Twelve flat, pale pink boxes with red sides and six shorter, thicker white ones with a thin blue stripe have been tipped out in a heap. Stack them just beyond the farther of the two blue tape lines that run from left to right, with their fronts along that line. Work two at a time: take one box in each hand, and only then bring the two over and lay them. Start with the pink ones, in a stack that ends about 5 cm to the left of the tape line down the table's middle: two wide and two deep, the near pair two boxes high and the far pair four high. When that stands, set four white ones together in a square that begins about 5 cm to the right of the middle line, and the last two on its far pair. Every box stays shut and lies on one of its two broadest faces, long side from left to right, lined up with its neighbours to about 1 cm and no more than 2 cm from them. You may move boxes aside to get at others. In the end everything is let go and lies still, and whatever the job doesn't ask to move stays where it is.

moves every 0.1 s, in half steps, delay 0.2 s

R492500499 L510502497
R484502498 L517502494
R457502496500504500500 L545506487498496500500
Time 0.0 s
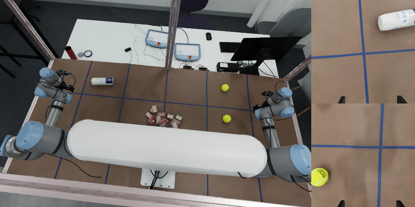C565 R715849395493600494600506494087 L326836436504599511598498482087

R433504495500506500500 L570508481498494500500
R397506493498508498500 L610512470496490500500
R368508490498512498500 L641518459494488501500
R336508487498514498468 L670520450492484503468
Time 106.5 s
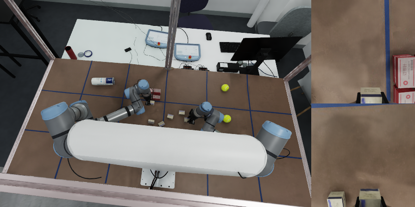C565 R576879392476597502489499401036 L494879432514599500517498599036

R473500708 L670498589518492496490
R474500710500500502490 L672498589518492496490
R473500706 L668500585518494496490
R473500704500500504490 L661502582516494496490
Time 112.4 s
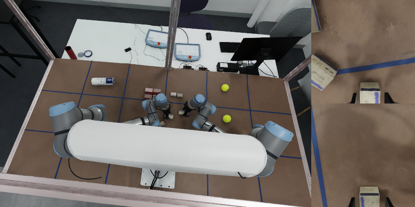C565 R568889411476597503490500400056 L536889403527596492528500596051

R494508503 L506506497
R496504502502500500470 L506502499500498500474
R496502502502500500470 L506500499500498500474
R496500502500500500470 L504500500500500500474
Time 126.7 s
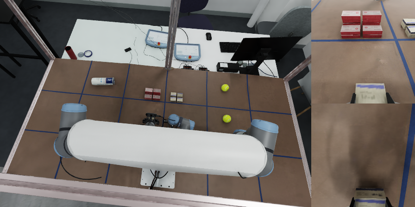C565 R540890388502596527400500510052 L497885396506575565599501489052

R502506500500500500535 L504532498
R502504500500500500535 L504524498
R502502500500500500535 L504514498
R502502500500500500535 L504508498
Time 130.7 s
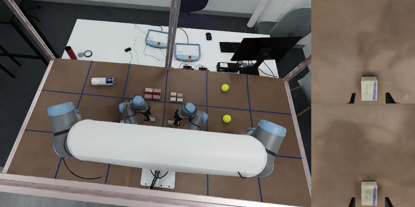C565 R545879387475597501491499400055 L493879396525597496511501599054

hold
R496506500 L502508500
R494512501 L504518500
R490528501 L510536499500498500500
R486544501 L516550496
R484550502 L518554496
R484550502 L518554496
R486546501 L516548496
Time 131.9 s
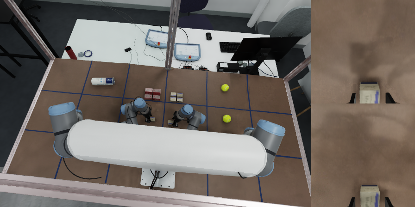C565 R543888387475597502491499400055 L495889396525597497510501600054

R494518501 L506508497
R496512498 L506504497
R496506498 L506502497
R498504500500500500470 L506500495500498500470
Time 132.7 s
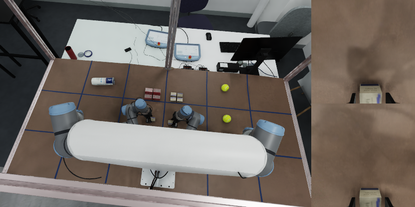C565 R542891387475597502491499400049 L496891396525597497509501600049

R500486500500500500489 L500484500500500500489
R500466500500500500464 L500464500500500500463
R500446500500500500464 L498446500500500500463
R502434502500500500464 L498436502500500500463
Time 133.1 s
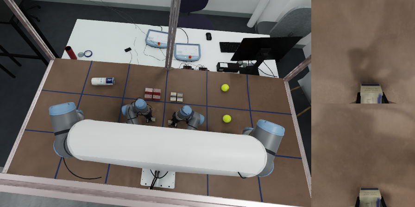C565 R542891387475597502491499400036 L496890395525597497509501600036

R504428504 L494430503
R504440502 L494440503
R504450502 L494452503
R504466502 L494468503
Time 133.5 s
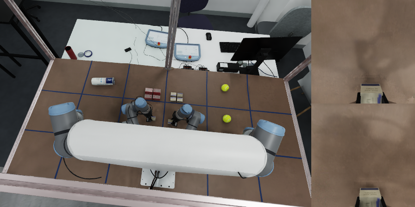C565 R541884387474597501491499400036 L497884395526597497509501600036

R504478502 L494480505
R504488502 L496490504
R504494502 L496494504
R504496502 L496498504
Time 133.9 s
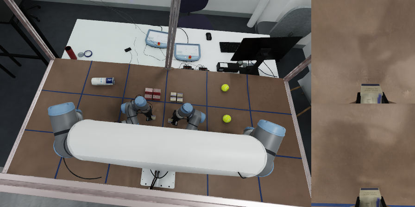C565 R541880387474597501491499400036 L497879395526597497509501600036

L496498502
L496498502
hold
hold
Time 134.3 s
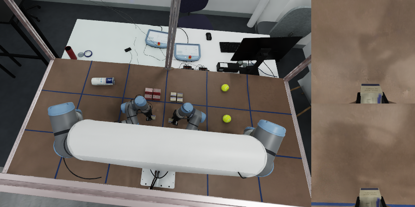C565 R542879387475597502491499400036 L496879395525597497509501600036

hold
hold
hold
hold
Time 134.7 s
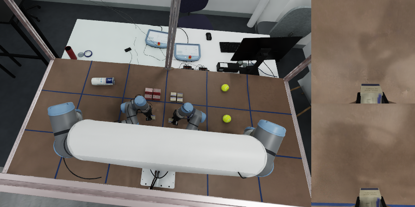C565 R542879387475597502491499400036 L496878396525597497509501600036

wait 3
R501500508 L507500507
R504498518 L514498515
R515496543 L530496537502500500490
R523492566 L546494559
R537488601 L572490591506500499490
R548486630 L591488617506500499490
R559482659500500498490 L612484643508500499490
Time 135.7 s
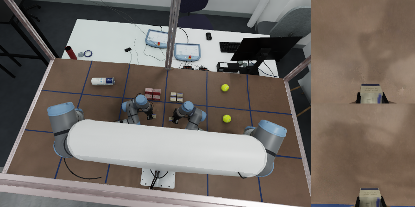C565 R543879391475597501491499400036 L499878399525597497509500600036

R567480680 L625482660510502499490
R573478694 L633480671512502499490
R575476701 L637478677512502499490
R575476701500502498490 L639478678512500499490
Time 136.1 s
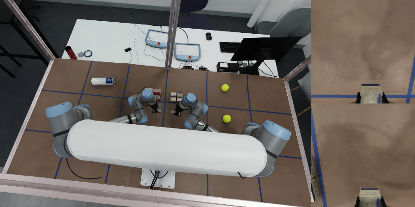C565 R550878409475597501491499400036 L511877415526597500509497600036

R575476701 L640476680512500499490
R570482688 L634482669510500499490
R562490674 L625486660510500499490
R549508646 L608504633508500499490
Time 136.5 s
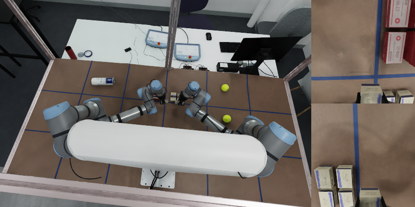C565 R559876433476597501491499400036 L528875436526596505509492599036

R539522621 L594518611506500499490
R523538584 L570536577
R512550555 L552548551
R503548532 L533548529
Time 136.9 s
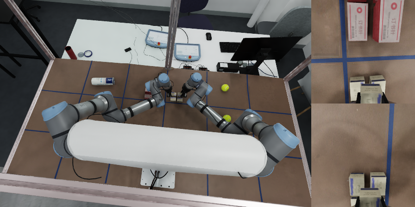C565 R565876451476597501490499400036 L541876453526596508509489599036

R498542518 L522544516
R495532509 L515536505
R492524503 L512526499
R494514501 L508516497
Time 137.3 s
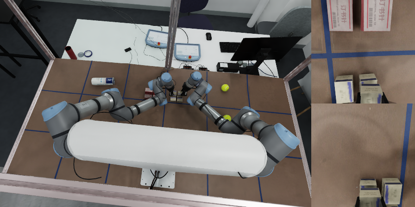C565 R566882456476597501490499401036 L546882458526596509509488599036

R496508500 L508508497
R496504500500500500514 L506504497500500498514
R496502500500500500509 L506502497500500498513
R496500498500500500509 L504500498500500498513
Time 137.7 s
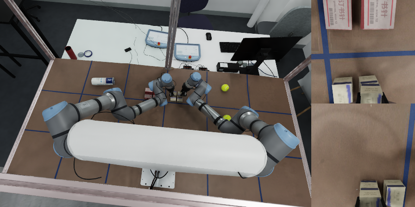C565 R566884456476597501490499401036 L546884458526596509509488599036

R496500498500500500509 L504500498500500500513
R500492498500500500508 L502494496500502500513
R502486500 L498486496
R508466499 L491468495
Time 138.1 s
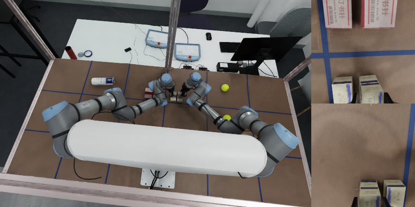C565 R566885456476597501490499401046 L547884458527596509509488599049

R514452499 L483456496
R531430489500500500511 L467434489500500500506
R542412480500500500511 L454414485500498500506
R556400458500500500511 L435402471500498500506
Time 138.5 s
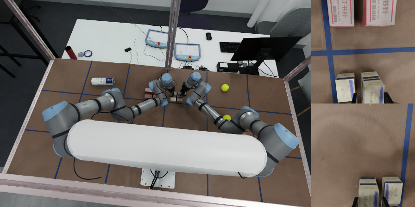C565 R565881456476597501490499400044 L547881457527596509510488599049

R566394441500500500511 L421394458500498502506
R571400430 L414398451
R571408426 L412406447
R565422431 L421420452
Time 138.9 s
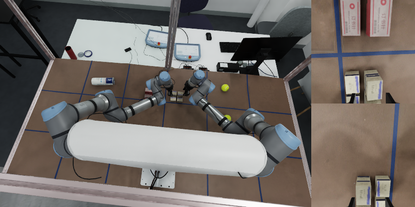C565 R571870452476597501491499400056 L541871454527596509509488599055

R558434438 L429434457
R545450453 L444450468
R534464464 L455464477
R524476477 L468476487
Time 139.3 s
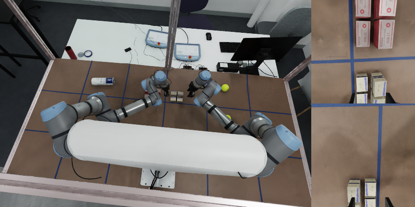C565 R578861443476597501491499400056 L533861447527596509509488599055

R517486488 L477486494
R512492495 L486492499
R510496497 L488496501
R508498499 L492498503
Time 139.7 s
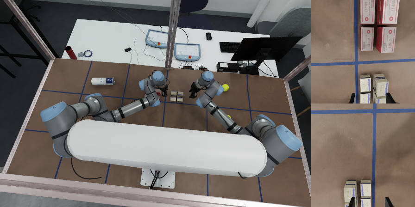C565 R580857440476597501491499400056 L529857445527596509509488599055

R508498499 L494500503
R506498501
R506498501
hold
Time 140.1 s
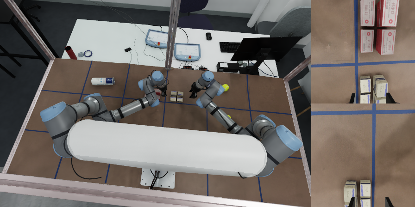C565 R581857440476597501490499400056 L528857445526596509509488599055

hold
hold
hold
hold
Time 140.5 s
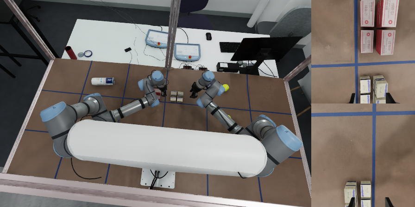C565 R582857440476597501490499400056 L528857445526596509509488599055

L504498500
L504498500
L504498500
hold
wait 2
